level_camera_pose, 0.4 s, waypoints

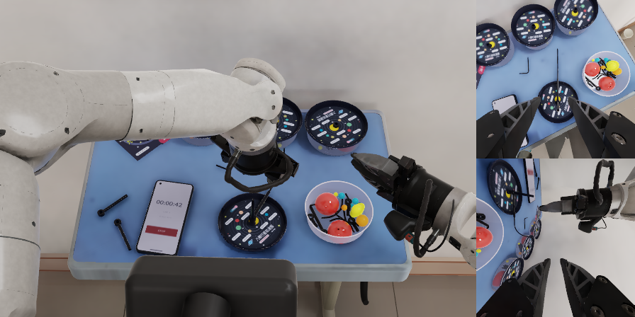R 201 807 634, -76 9 65, -19 -98 -9, 19. L 31 859 637, 11 97 22, 88 1 -47, 48. Camera 976, 0 79 62, 100 0 0
R550702408424509565481402491019 L508715409511597522588501453048

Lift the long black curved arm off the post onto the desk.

R555701407421506562480403484020 L510715409511597522589501454048
